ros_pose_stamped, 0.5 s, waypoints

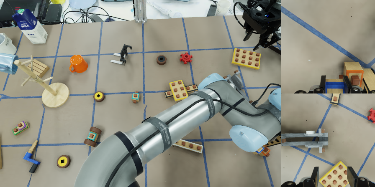R 622 -413 247, 0 0 -100, 90 44 0, 49. L 278 -417 62, -22 -14 -96, 58 -81 -2, 31. Camera 177 -20 802, 42 4 -91, -2 -100 -5
right_pose: {position: {x: 0.6220, y: -0.4131, z: 0.2471}, orientation: {x: -0.527, y: -0.850, z: 0.000, w: 0.002}}
right_gripper: {position: 0.0492}
left_pose: {position: {x: 0.2779, y: -0.4168, z: 0.0618}, orientation: {x: 0.944, y: 0.303, z: -0.129, w: 0.032}}
left_gripper: {position: 0.0312}

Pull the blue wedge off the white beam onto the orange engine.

right_pose: {position: {x: 0.6220, y: -0.4139, z: 0.2477}, orientation: {x: -0.525, y: -0.851, z: 0.000, w: 0.002}}
right_gripper: {position: 0.0490}
left_pose: {position: {x: 0.2939, y: -0.4395, z: 0.0617}, orientation: {x: 0.944, y: 0.303, z: -0.129, w: 0.032}}
left_gripper: {position: 0.0001}
